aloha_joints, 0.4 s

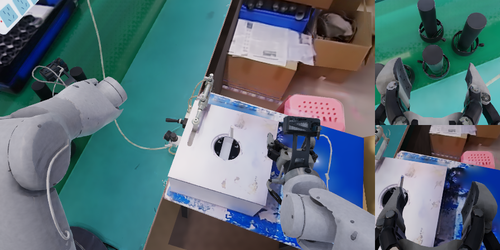R joints 72 -72 -57 -127 83 33 -17, 485 -98 315, 89 15 -43, 17 -98 1, 85. L joints 130 71 -83 -93 -126 39 26, 489 565 241, 29 79 -55, 94 -35 0, 84. Camera 116 56 911, 48 15 -87, 30 -95 0
[2.268, 1.233, -1.452, -1.628, -2.204, 0.683, 0.450, 0.67, 1.259, -1.250, -0.996, -2.221, 1.453, 0.570, -0.299, 0.67]

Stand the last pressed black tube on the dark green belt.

done
